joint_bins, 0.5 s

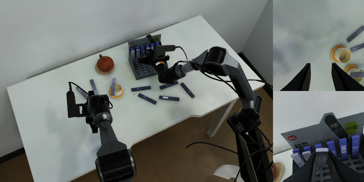R joints 48 128 -71 58 -55 -22, 505 -91 122, 96 -10 -25, -16 -96 -24, 17. L joints 0 72 -46 15 46 -95, 276 304 167, 37 12 -92, 90 -31 32, 31. Camera -250 365 1123, 48 -25 -84, -46 -89 0

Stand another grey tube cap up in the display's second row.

128 128 128 128 128 128 5 128 128 128 128 128 128 80
